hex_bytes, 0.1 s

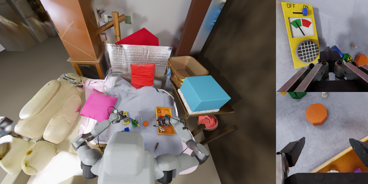R 237 1241 544, -52 82 25, 55 10 83, 87. L -115 1231 612, 38 84 39, 87 -47 16, 0. Camera 1330, 1 76 65, 100 -2 0

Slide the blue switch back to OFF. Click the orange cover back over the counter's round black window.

8B97C08C77D07C279B1F79067DA88296483381FFFF
